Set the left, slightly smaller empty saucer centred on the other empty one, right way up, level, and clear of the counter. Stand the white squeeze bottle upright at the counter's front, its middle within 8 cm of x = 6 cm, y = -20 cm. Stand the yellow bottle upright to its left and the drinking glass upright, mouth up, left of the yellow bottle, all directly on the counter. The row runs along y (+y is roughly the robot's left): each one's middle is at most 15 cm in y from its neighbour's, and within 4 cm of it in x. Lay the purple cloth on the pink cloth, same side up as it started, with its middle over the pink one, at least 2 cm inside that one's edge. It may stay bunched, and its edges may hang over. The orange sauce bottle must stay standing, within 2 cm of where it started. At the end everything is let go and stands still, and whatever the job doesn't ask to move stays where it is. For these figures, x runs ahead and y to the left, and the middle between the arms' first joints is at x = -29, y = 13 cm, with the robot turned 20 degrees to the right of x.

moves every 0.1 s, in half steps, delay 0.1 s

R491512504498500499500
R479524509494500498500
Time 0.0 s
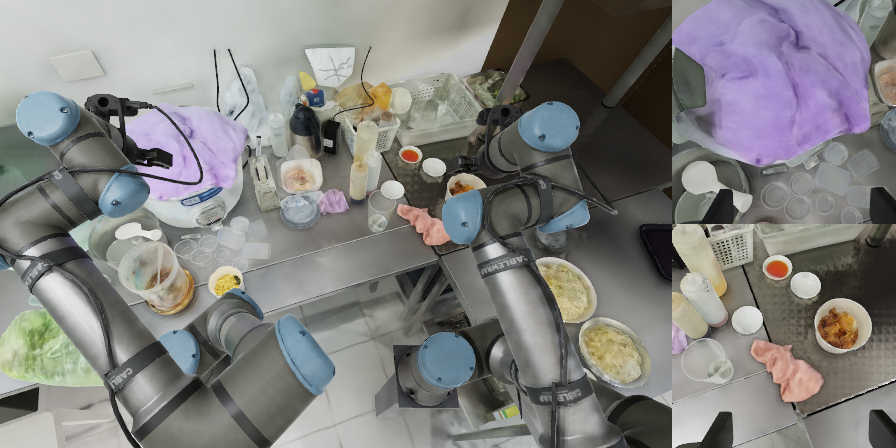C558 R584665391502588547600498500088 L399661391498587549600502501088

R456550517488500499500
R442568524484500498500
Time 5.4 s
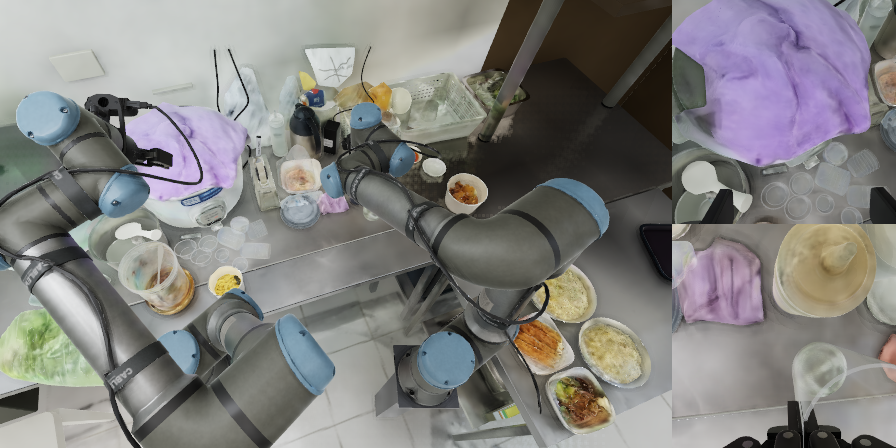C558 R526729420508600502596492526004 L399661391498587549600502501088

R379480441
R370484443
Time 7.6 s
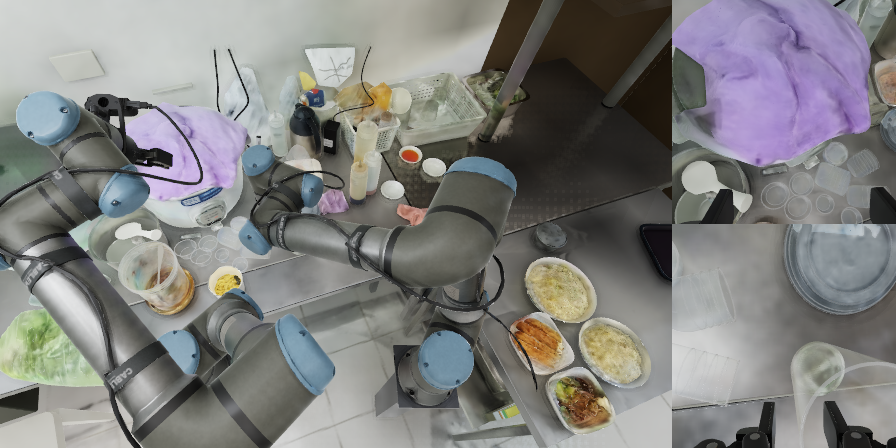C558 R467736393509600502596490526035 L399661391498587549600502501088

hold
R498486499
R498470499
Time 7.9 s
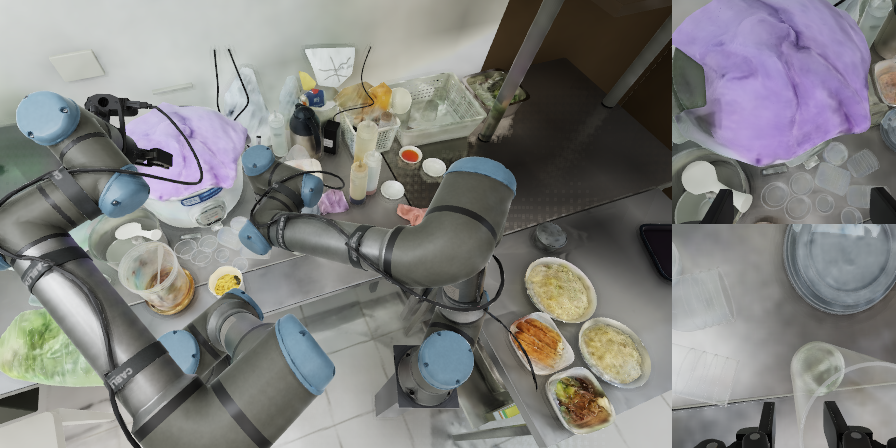C558 R467736393510600502596490526035 L399661391498587549600502501088

R508446508504506501500
R520432518508510502500
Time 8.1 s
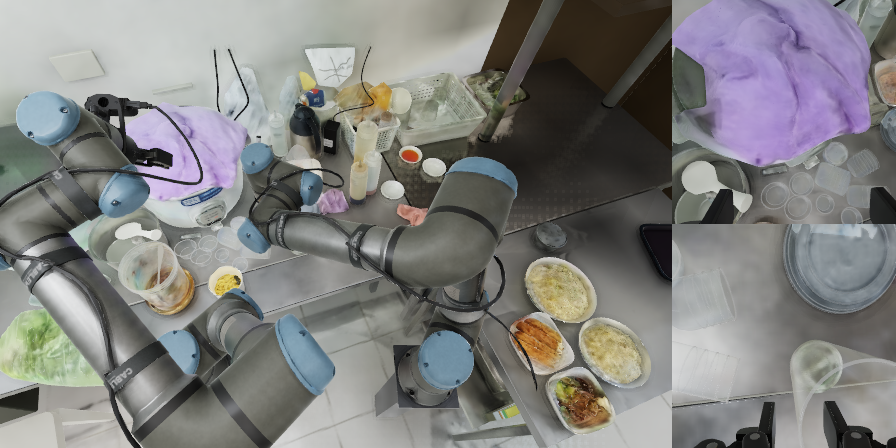C558 R467733393510599502596490525035 L399661391498587549600502501088

R553440543518520503540
R577456560522526502540
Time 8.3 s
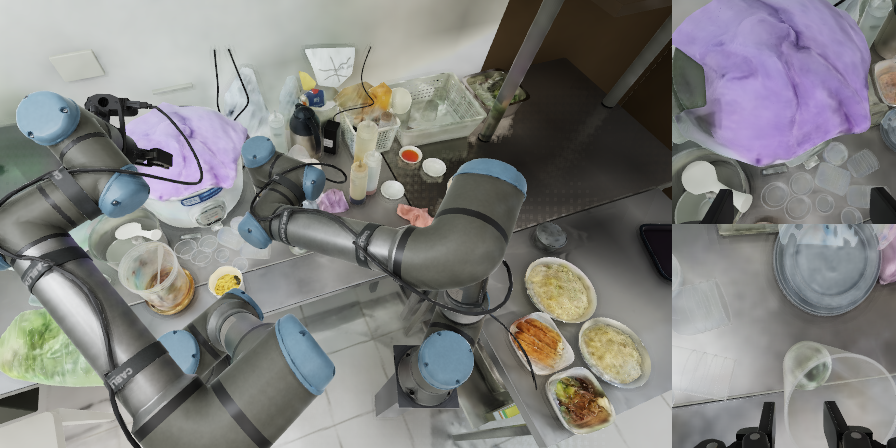C558 R469728395509599505597490521036 L399661391498587549600502501088

R605482580531536502540
R615494589532540502533
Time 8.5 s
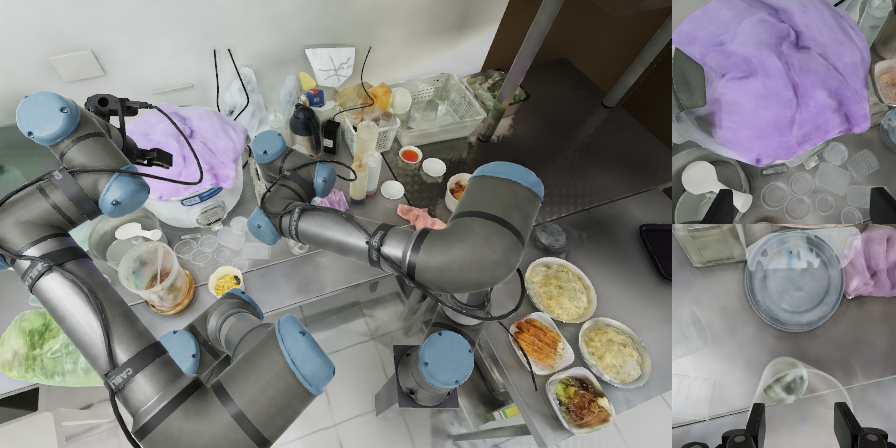C558 R477725401510599512599489512055 L399661391498587549600502501088

R624510593534542503521
R624514593534542505509
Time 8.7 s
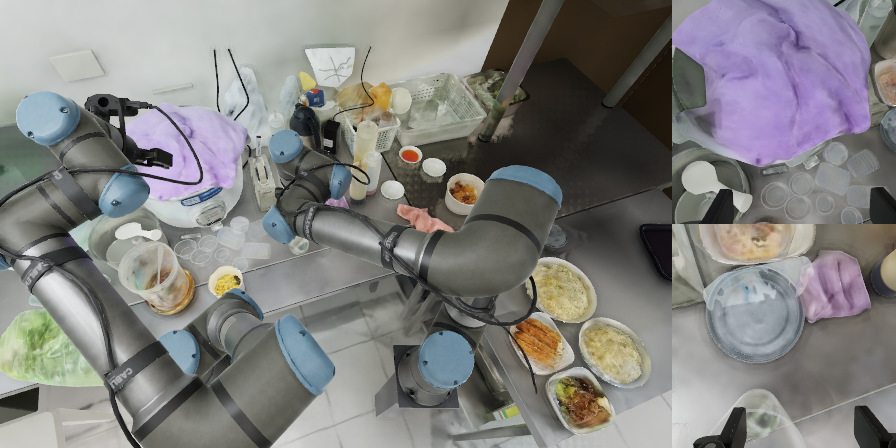C558 R487725409511597521599489498077 L399661391498587549600502501088

R622518593534540505500
R622518593534540503500
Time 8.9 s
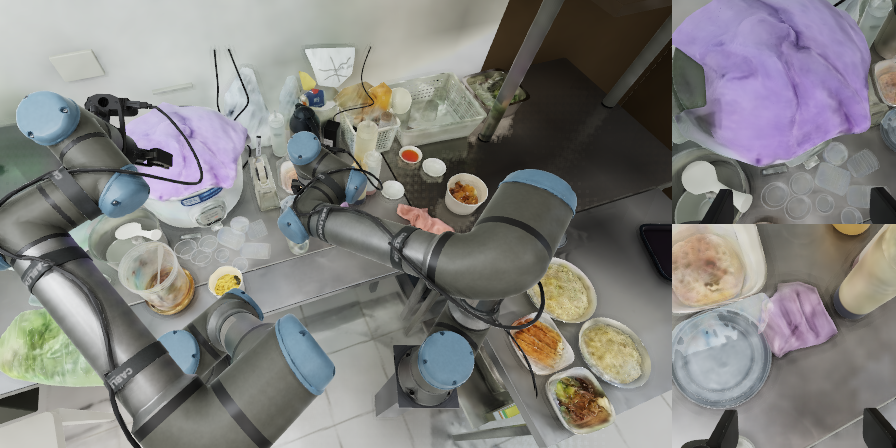C558 R498726417513595529598491484082 L399661391498587549600502501088

R608516583531536502500
R597516571526532503500
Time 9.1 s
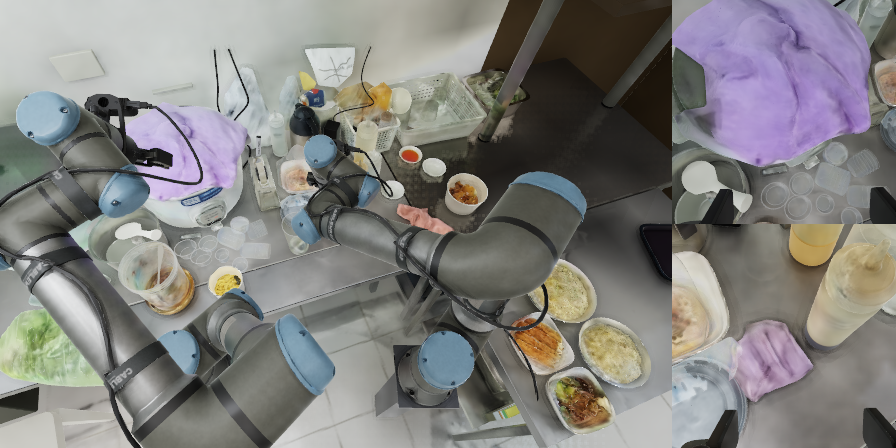C558 R509728426516591537596495472082 L399661391498587549600502501088

R567514551518524503500
R550512536512516501500
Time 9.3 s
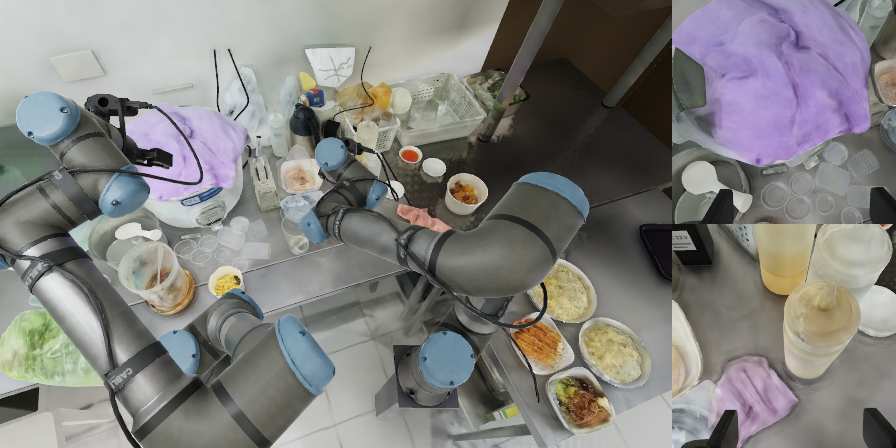C558 R518729433520588544592499461082 L399661391498587549600502501088

R523506516506508500500
R512502507
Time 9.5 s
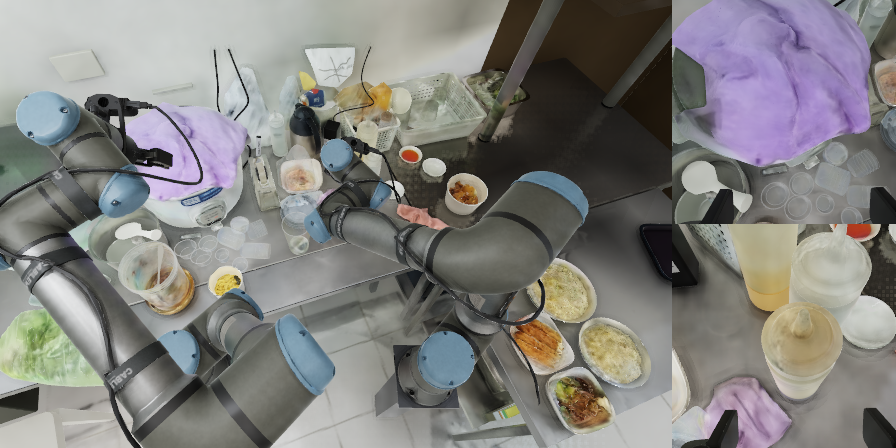C558 R520730435521587545591500458082 L399661391498587549600502501088

hold
hold
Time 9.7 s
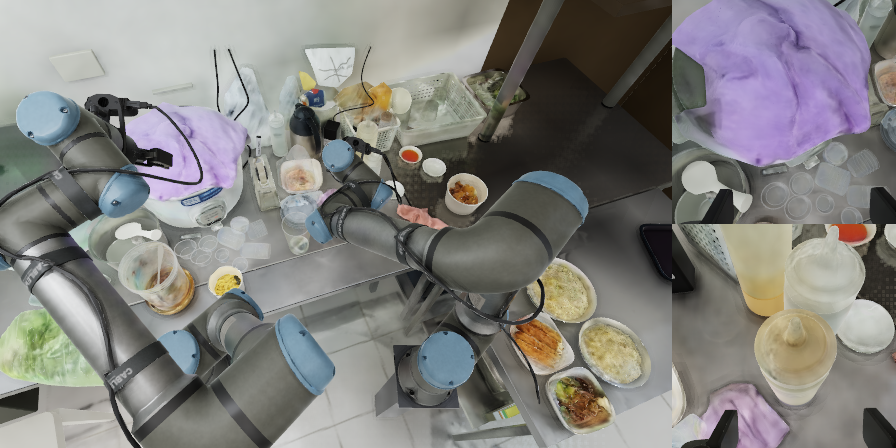C558 R521730435521587545591500457082 L399661391498587549600502501088

hold
R507506512
R512512524
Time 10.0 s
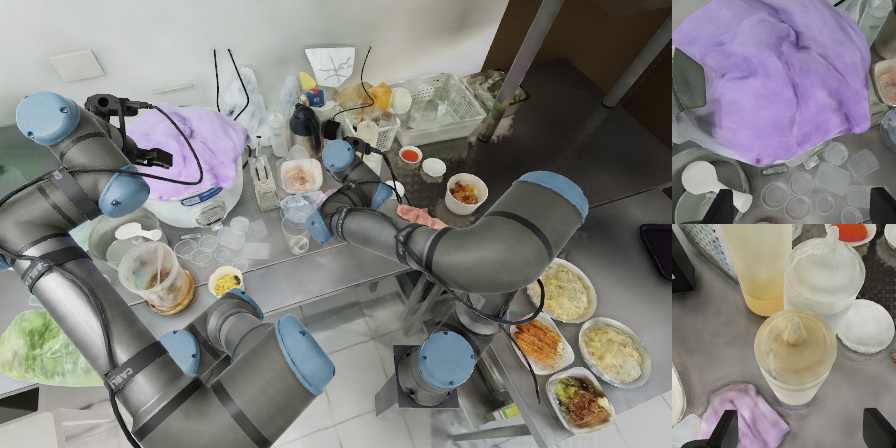C558 R521730435521587545591500457082 L399661391498587549600502501088

R519516538
R520518543
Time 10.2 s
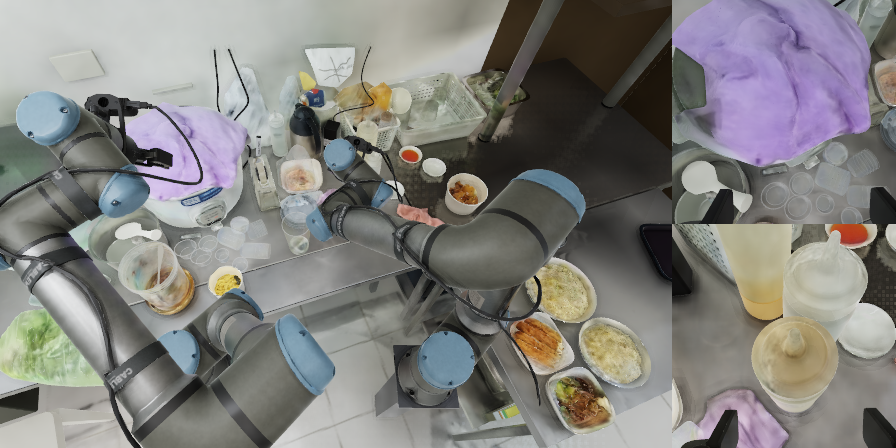C558 R523731438522587545590500457082 L399661391498587549600502501088

R520518543
R517516538
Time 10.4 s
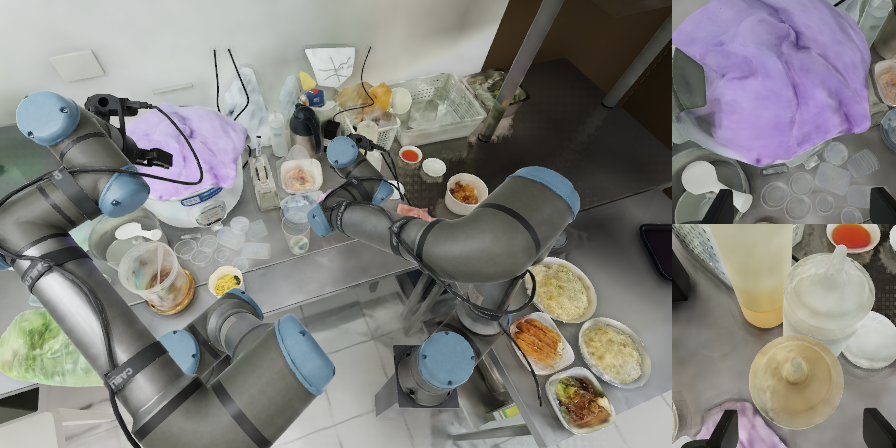C558 R525733442522587545590500457082 L399661391498587549600502501088

R510508523500500500460
R507502512500500500460
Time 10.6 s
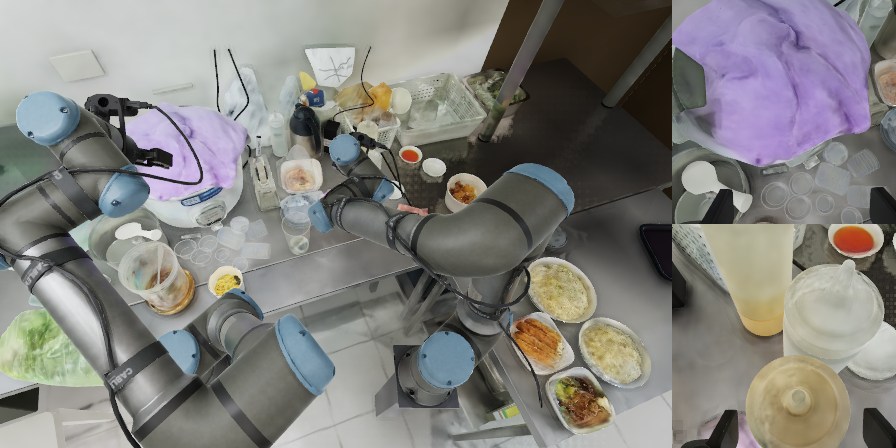C558 R526734445522587545590500457081 L399661391498587549600502501088

R501500504500500500460
R501500504500500500460
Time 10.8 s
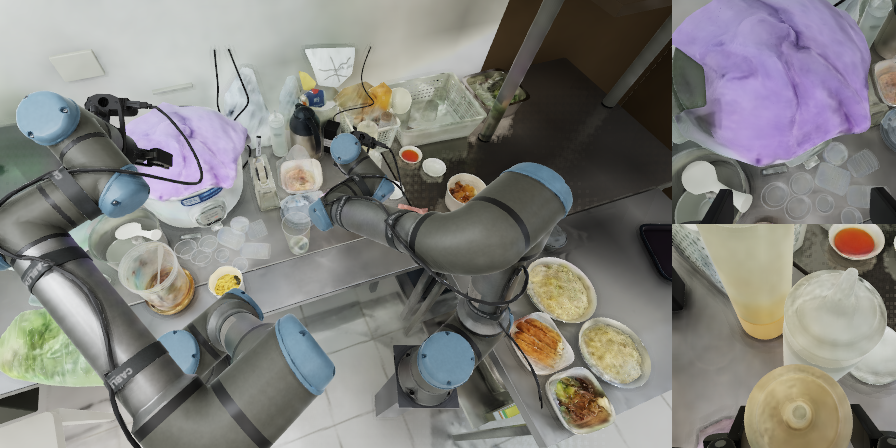C558 R526735445522587545590500457060 L399661391498587549600502501088

R501500502499500502460
R502500501499500502460
